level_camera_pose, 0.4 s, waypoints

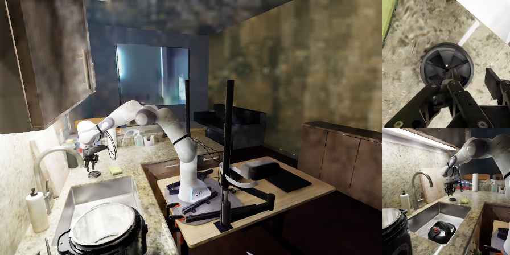R -713 607 1236, 0 100 0, -48 0 -88, 36. Camera 834, 0 24 97, 100 0 0
R322652559500600500452500412036

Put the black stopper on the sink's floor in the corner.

R318666559500600500451500413036
